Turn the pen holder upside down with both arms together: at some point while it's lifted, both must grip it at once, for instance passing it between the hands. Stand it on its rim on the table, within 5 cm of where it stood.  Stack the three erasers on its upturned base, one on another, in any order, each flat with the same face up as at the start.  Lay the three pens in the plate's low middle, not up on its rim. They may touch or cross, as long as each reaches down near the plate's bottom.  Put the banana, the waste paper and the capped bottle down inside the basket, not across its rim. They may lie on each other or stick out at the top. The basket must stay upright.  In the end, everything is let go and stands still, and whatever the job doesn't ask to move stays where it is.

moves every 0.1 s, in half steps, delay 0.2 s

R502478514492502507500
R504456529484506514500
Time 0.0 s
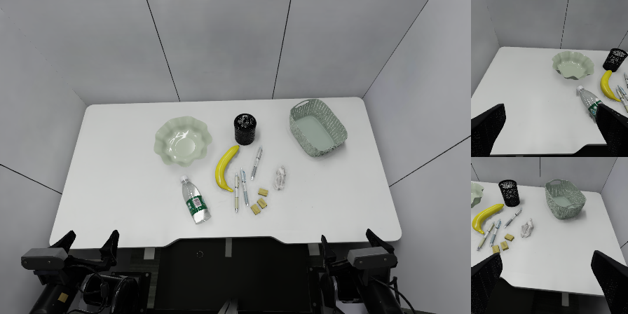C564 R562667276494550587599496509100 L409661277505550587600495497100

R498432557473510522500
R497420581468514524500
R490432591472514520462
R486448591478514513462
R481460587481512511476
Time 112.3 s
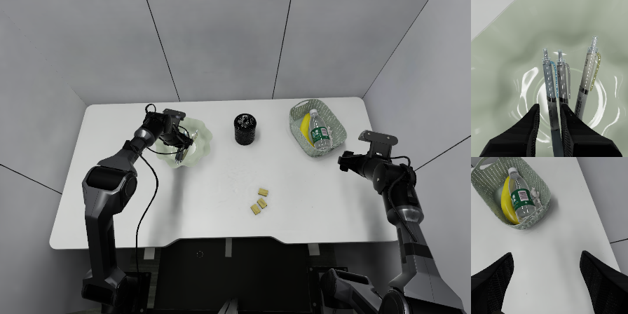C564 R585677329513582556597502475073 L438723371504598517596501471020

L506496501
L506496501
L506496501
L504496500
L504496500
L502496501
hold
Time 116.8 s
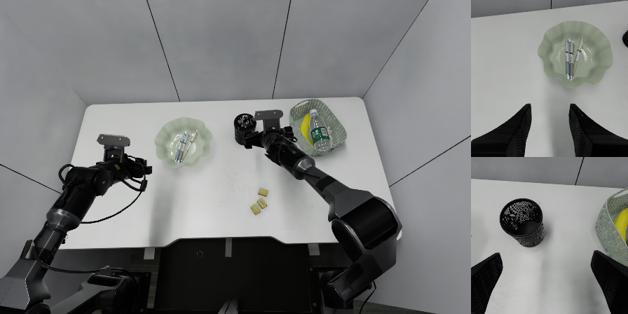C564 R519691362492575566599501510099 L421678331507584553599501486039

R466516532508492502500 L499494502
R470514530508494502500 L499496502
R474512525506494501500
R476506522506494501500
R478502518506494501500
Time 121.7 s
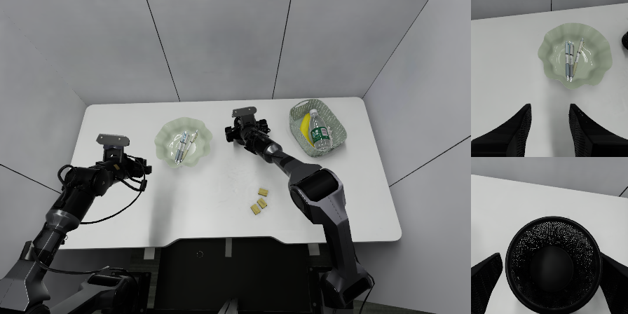C564 R503712383486572568598500520099 L421677331507584554599501486039

R503498508
R505494507
R505494507
R504494504
R504494504
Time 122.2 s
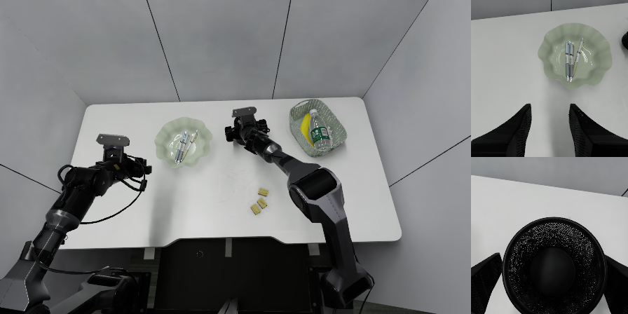C564 R503713384485571569598501520099 L421677331507584554599501486039

R504494504
R504494504
R504494504
R504494504
R504494504
R504494504
R504494504
R504494504500502500494
R504494504500502500494
R504496504500502500488
R505498503500502500488
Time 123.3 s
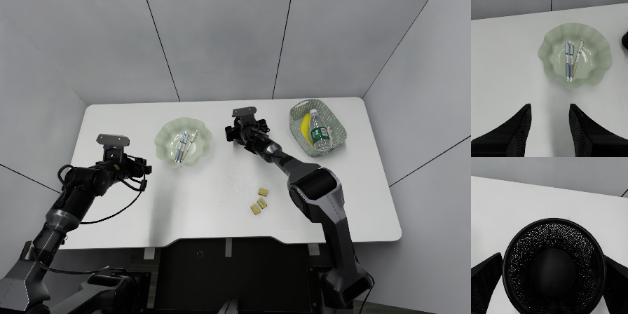C564 R503713384485571569598502520096 L421677331507584554599501486039

R505498503500502500488
R505498503500502500488
R505498503500502500488
R505498503500502500494
R505498503500502500494
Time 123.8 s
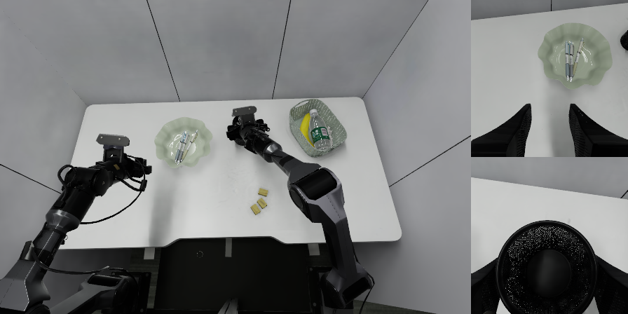C564 R503713384485571569598502520080 L421677331507584554599501486039

R504474500498506508494 L520494514499496488540
R505452498497512514504 L542486528499492475540
R506442496496518527500 L552482535499490466540
R504436496496522536500 L554482536497488461527
R503438495496524540500 L551484532495488460515
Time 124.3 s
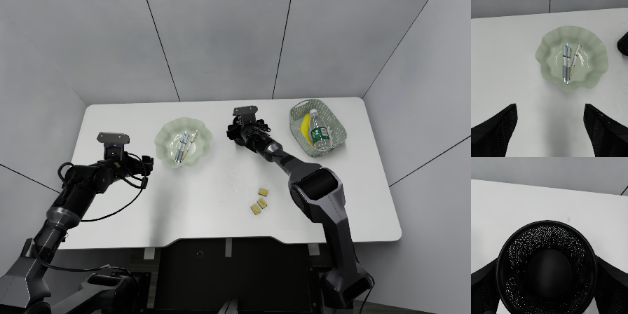C564 R503712384484571568598506517080 L423676333511583554599495488079

R502448492495526542500 L548482533494490459505
R498454490493526546500 L547482532493490461500
R496456489493526546500 L545482531493492461500
R497454487491524545500 L545486527488492461500
R497452487490524547500 L545486527486494462500
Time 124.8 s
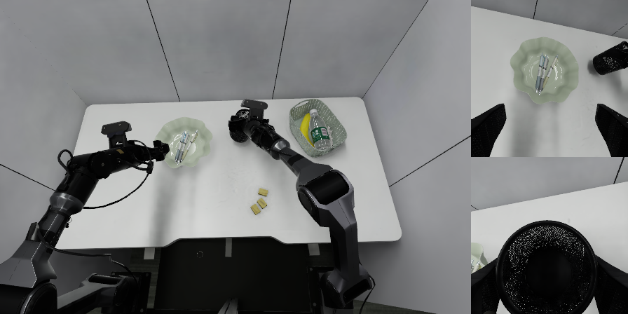C564 R504703383478570568594533496080 L433673340530579554594466498099

R499450488491524545500 L546486525486494462500
R499452488491524545500 L546486525486494462500
R499452488491524545500 L548486524483494462500
R499452488491524545500 L548486524481496462500
R499452488491524545500 L548484524481496462500
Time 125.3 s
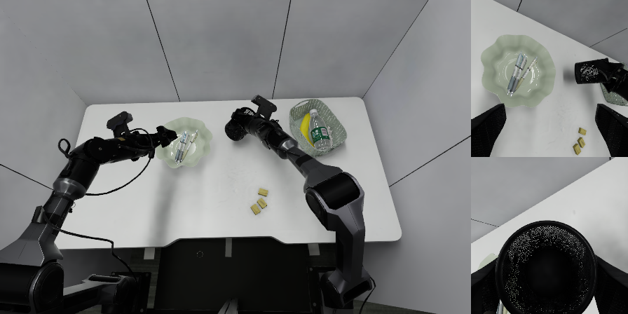C564 R504698380471569566581554479080 L441671344544574551584446507099

R499450488491524545500 L547484523479496461500
R499452488489524544500 L547484521478496462500
R500452487489524544500 L547484521477496462500
R500452487488522543500 L549486522476496463500
R500454487488522543500 L550486520474498462500
